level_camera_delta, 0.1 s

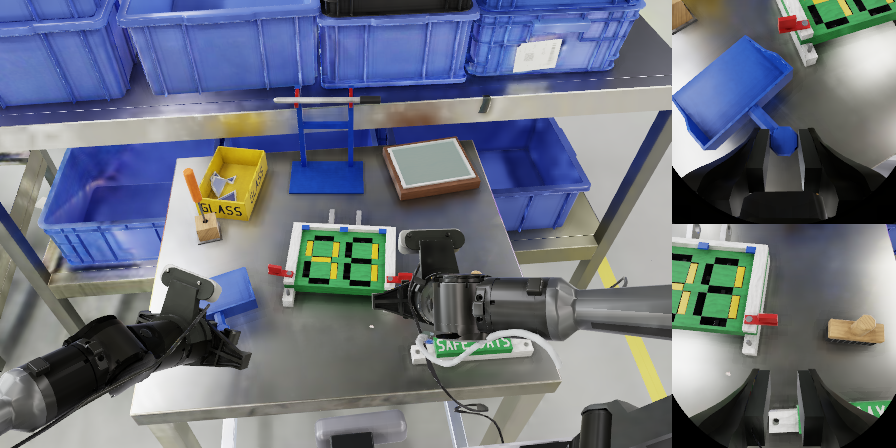R 117 638 431, 0 80 59, 100 -1 2, 20. L -172 670 395, 27 78 57, 91 -1 -41, 24. Camera 736, -1 75 67, 100 2 0

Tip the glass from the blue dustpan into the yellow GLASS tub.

R500500500500500500499 L496525498496501506476
